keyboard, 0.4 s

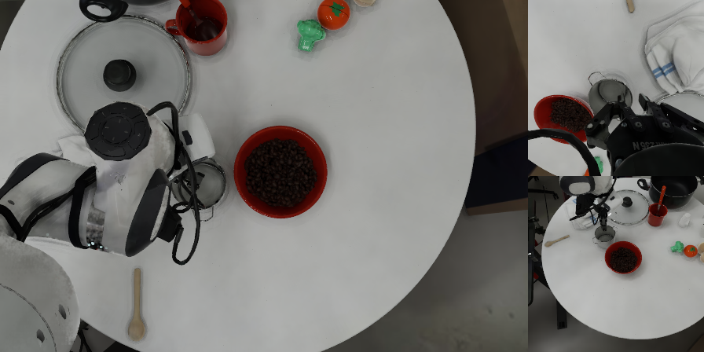R -148 914 113, 2 100 -2, -92 2 40, 35. Camera 979, 1 99 12, 100 -1 0

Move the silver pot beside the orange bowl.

> a1 f5 x1
